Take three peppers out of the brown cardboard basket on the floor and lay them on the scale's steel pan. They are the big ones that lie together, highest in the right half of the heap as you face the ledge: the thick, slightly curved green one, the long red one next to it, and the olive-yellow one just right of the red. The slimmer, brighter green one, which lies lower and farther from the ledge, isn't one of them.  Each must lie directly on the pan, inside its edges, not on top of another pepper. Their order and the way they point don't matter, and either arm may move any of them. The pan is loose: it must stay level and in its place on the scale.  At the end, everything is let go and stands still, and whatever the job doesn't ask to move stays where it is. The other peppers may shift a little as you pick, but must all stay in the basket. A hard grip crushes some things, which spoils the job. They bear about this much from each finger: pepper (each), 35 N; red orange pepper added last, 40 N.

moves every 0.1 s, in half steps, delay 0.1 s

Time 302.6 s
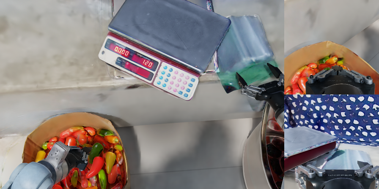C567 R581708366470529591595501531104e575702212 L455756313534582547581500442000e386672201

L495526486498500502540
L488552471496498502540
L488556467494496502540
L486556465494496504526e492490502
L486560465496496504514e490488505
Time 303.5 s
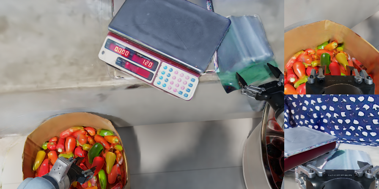C567 R581708366470529591595501531104e575702212 L451774303530585544583500444053e386671200

L491532479e494494508
L493526482498498502500e491492512
L491526487
L491528485496498502500
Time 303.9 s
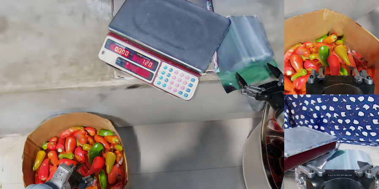C567 R581708366470529591595501531104e575702212 L450780299528586543584500445053e386671201

L493522488
L494516492
L494516492e493494510
L495518490e491494512
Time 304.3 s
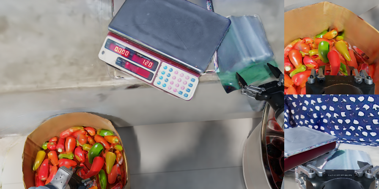C567 R581708366470529591595501531104e575702212 L449784297527586542584500446053e386671201

L493516490498500502500
L492514492
L494508496
L498504500
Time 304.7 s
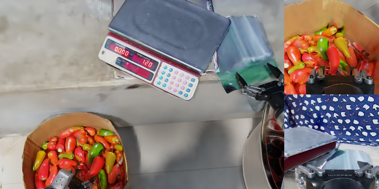C567 R581708366470529591595501531104e575702212 L448787296527587542584500446053e386671202

L500502500
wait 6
L507524514496484504500
L515542525492472506500
L521532521494478502500
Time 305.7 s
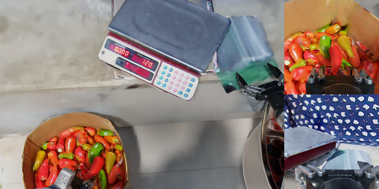C567 R581708366470529591595501531104e575702212 L449790297522588541588501452053e388674202

L505528520498490502500
L501530518e506512528
L503530514e500508532
L501524510
